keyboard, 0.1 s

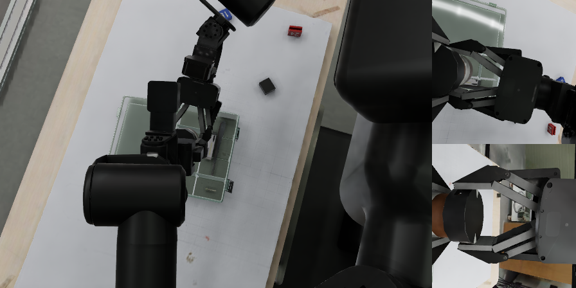R -60 937 223, -26 38 -89, -96 -2 27, 50. L -64 902 209, 12 91 40, 99 -10 -8, 59. Camera 1103, 0 97 23, 100 0 0

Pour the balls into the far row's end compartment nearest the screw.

R> x21 L> f2 w1 x19
